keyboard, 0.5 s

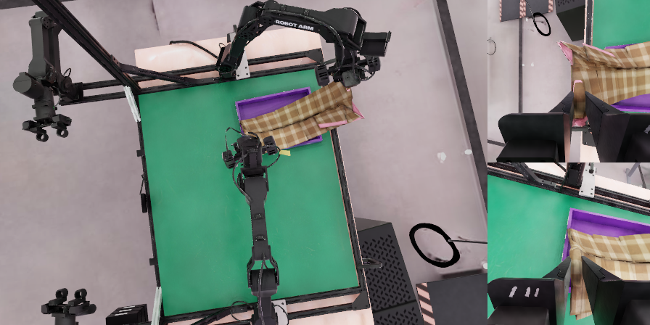R 0 1085 206, -10 72 69, 94 -15 30, 12. L 308 953 366, 30 91 -28, -95 26 -18, 12. Camera 1214, -1 99 12, 100 1 0

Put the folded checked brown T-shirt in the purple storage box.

R> d8 f13 w24 i2 e4 l1 x12 L> d11 f3 w5 e1 x12
